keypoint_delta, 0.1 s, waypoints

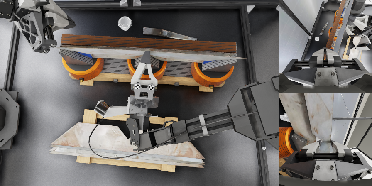R 9 576 248, 7 -27 96, -3 -96 -27, 43. L -175 541 323, 61 75 24, 28 8 -96, 0. Camera 805, -1 97 26, 100 1 0

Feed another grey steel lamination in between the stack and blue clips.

R501500504498487496500514503 L500500500500500501500500501
